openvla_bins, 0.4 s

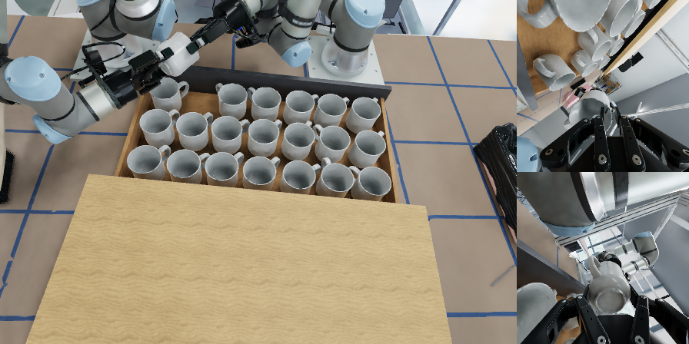R -212 -272 812, 76 -58 29, 23 -17 -96, 73. L -163 -293 796, -65 70 -29, 55 19 -81, 26. Camera 795, 7 -49 -87

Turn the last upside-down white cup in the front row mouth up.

128 128 128 128 128 128 96 128 128 128 128 128 128 0
